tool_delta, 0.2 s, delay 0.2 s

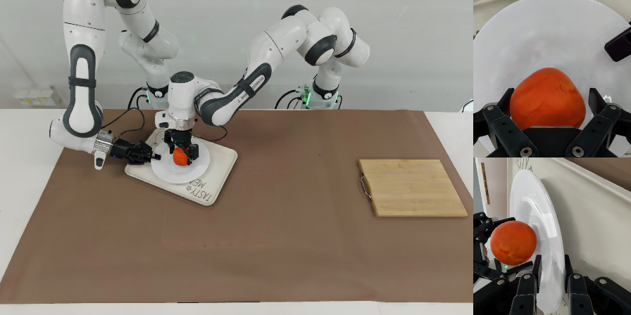R -298 847 596, 83 55 6, -55 83 -4, 27. L -204 851 602, -14 97 -20, -82 0 58, 87. Camera 887, 1 81 58, 100 -1 0

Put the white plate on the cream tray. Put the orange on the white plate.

R501503500500500500501 L500499493500500500501
